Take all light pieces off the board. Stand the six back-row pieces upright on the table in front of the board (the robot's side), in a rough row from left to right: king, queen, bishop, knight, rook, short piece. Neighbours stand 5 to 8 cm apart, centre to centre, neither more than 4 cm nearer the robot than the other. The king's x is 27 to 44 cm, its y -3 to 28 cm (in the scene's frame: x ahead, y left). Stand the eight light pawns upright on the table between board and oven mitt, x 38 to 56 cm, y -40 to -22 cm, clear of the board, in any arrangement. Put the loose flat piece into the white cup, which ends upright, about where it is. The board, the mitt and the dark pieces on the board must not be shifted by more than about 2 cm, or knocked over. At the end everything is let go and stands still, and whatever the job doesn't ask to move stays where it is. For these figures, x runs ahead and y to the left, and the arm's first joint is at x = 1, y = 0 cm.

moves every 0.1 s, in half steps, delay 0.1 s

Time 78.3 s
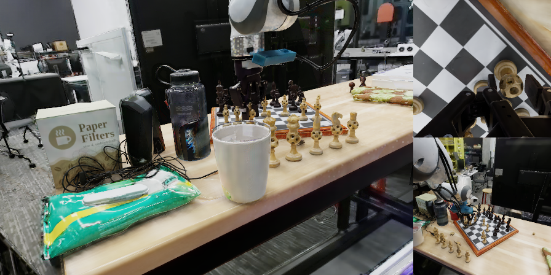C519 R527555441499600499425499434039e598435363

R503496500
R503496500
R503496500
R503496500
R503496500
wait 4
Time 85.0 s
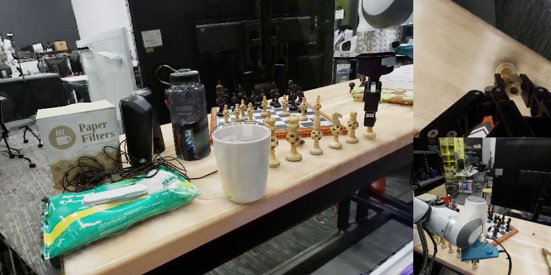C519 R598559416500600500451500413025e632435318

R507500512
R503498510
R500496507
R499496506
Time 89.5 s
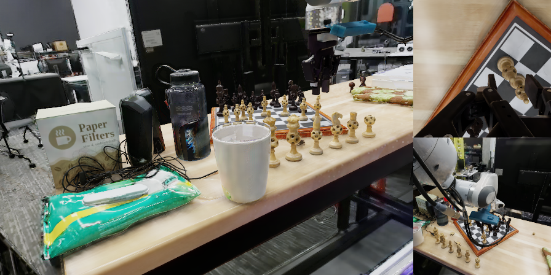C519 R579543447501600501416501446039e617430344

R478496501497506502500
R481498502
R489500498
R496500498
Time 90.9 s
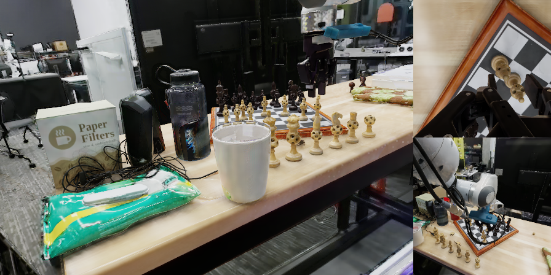C519 R577545447501600498414500449039e615430347

R505542506505500504500
R505536506505500504500
R505532506507498502500
R504530505507498502500
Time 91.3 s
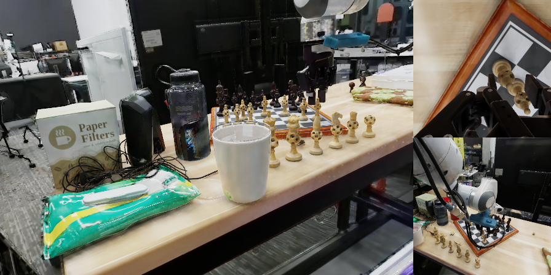C519 R577551447501600497414499449039e614430350

R504528505507498502500
R504528505507498502500
R504522505505498504500
R504516505505498504500
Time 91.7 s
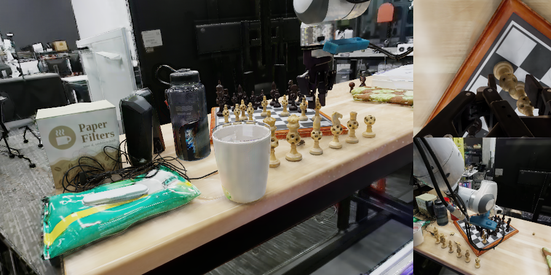C519 R577553447501600497414500449039e613431351

R504512505505498504500
R504510505507498502500
R504508505507498502500
R504508502505498504500
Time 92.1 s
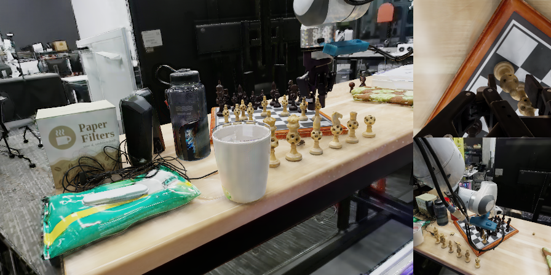C519 R577555447501600498414500449039e613431352

R504504499
hold
hold
R499496498
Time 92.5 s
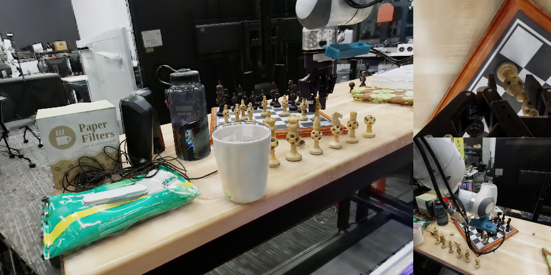C519 R577556447500600500414500449039e613431352

R499496498
R499496498
R500496497
R500496497
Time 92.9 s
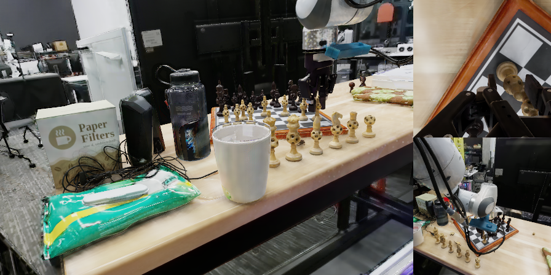C519 R577556448499600500414499449039e613431351

hold
hold
hold
hold
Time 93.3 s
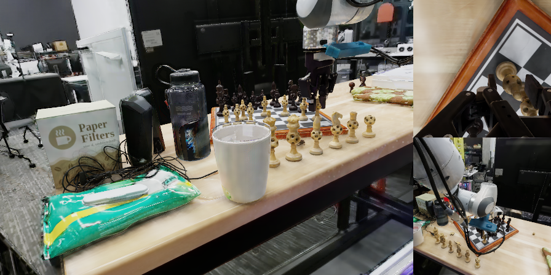C519 R577555447499600500414499449039e613431351

hold
R500500500499500498461
R500500500499500498461
R500500500499500498464
R500500500499500498474
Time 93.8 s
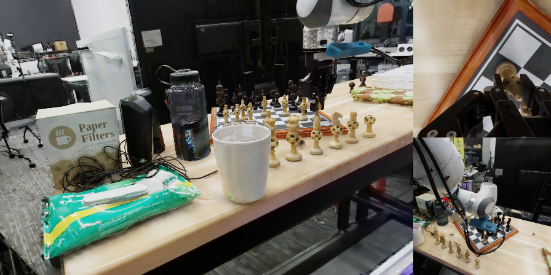C519 R577555447499600500414499449023e613431351

R500500500499500498480
R500500500499500498480
R500500500499500498480
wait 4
R501480502
R504460505
R522442526
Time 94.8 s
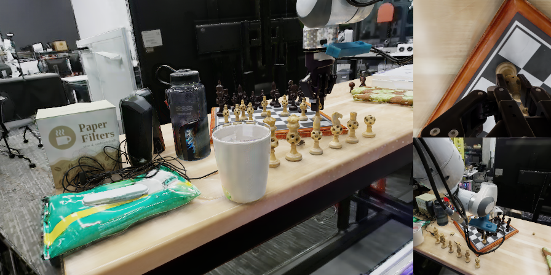C519 R577555447499600499414499449020e614431351

R542430546
R565446564
R580468573
R582490576
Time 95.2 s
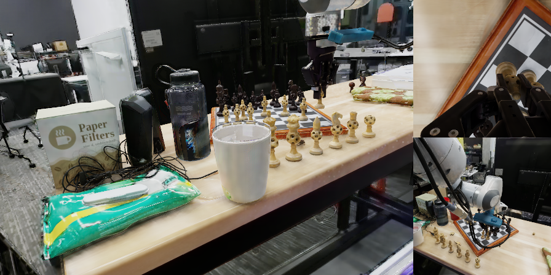C519 R582546452499600499414499449020e615430350

R562504559
R557512562
R556516568
R566516578
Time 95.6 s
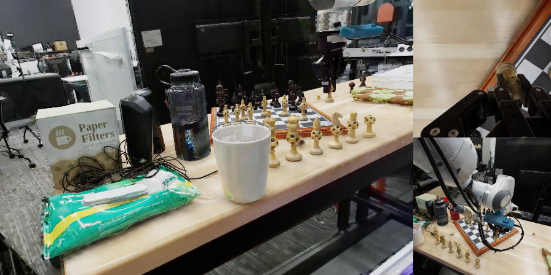C519 R592545461499600500414499449020e615431354

R555514566
R556514568
R556514571
R563514578
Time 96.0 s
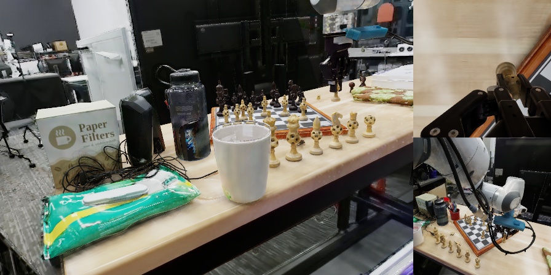C519 R600547468501600500414501449020e613432360

R551512564
R553514568
R556516571
R564516579
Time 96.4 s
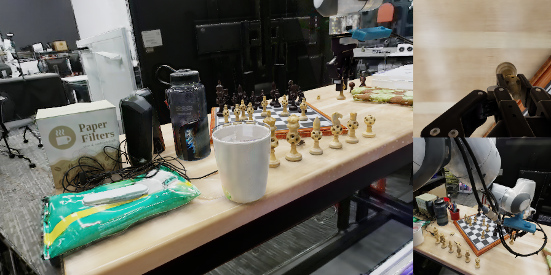C519 R608548476501600500414501449020e612434367

R552514566
R554516569
R556518571
R556518571
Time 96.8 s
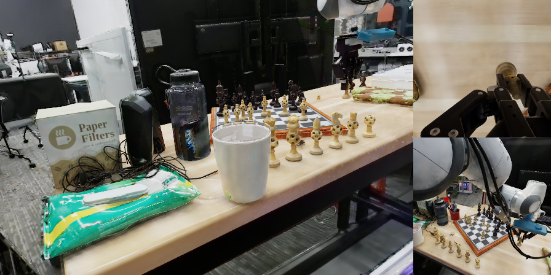C519 R616549484501600500414500449020e612437374

R554526565
R546530558
R536532551
R530530543
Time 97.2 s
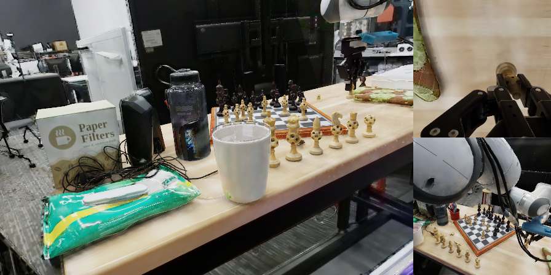C519 R623552491501600499414500449020e612441381

R521522534
R515520526
R510520520
R509522518
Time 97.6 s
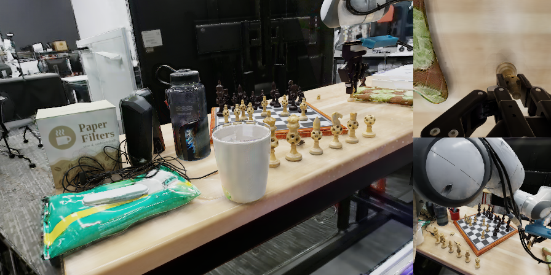C519 R626555494501600499414500449020e611443386

R510524517
R512524519
R510524520
R510520520507498502490
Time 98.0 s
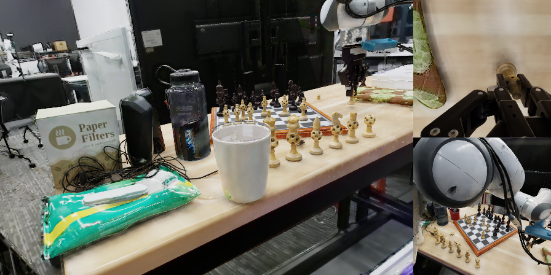C519 R626558494501600497414499449020e611444387

R510514523507498502490
R510510523507500502490
R510508523507500502490
R510506523507500502490
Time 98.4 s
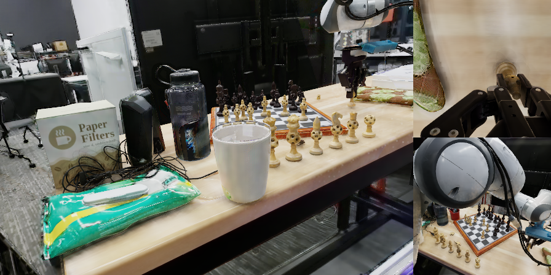C519 R626559494501600497414499448020e611445388

R508508521507500502490
R507508520506500501490
R504506512
R500504507
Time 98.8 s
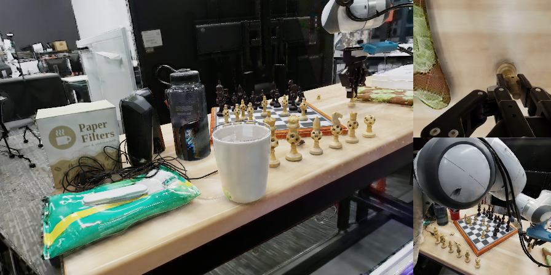C519 R627560496500600499414500448020e611445389

R498500504
hold
hold
hold
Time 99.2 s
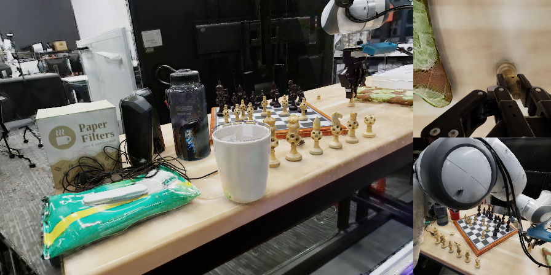C519 R627560497500600500414500448020e611446389

hold
hold
R499502498500500500515
R498504497500500500515
R499504498500500500515
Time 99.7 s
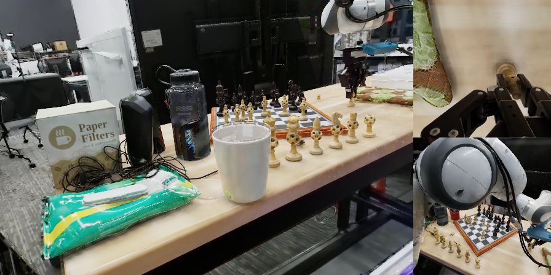C519 R627560497500600500414500448024e611446389

R500504497500500500508
R500504497
R500504497
R500482497
R500462497
R492428493
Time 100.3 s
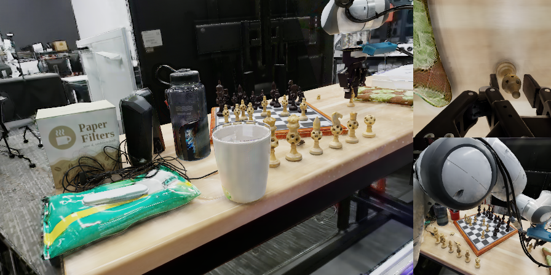C519 R627560497500600500414500448035e611445389

R486400488498502501500
R459380468497506500500
R435374454496510498500
R417398442495514496500
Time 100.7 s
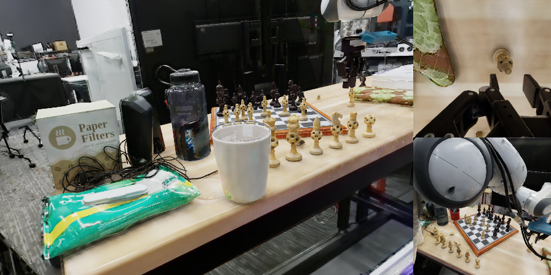C519 R624548499498600502414500449035e612443385

R410424437495516496500
R415450434495516496500
R420472430494518495500
R423484428494518495500
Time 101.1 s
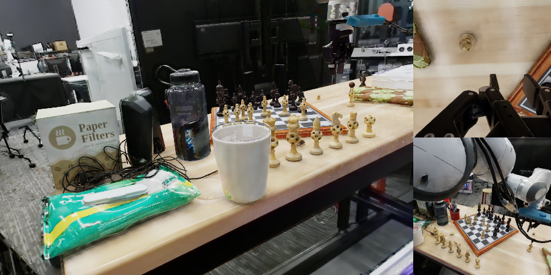C519 R610537495497600503412499453035e610439377

R423488428494518495500
R422492426494518495500
R422494429494518495500
R423496430496518495500
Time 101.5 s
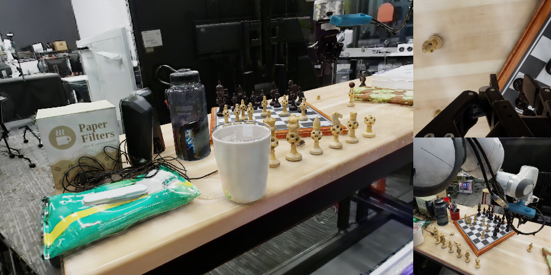C519 R594536488497600502408498460035e609437372

R424498432496518495500
R424498432498518494500
R426498435498518494500
R426498438500518493500
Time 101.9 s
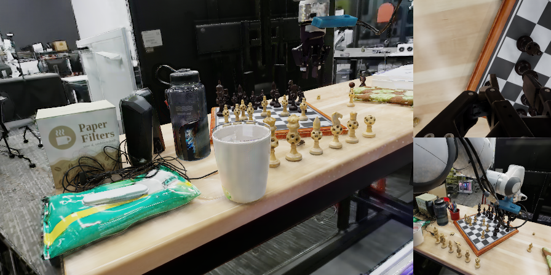C519 R582536482497600500406497466035e607436370

R426500441501518494500
R431500444501516494500
R439502448501516494500
R451504454502514493500
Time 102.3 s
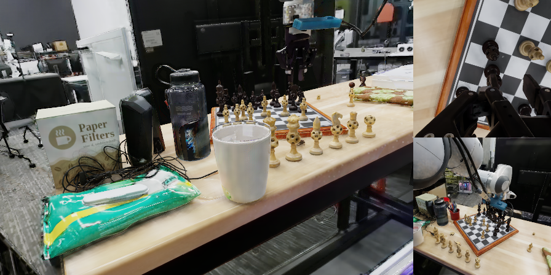C519 R567537475497600499404497473035e605435367

R460504460504514495500
R469504466504512495500
R487500472504510495500
R496506475501508494500
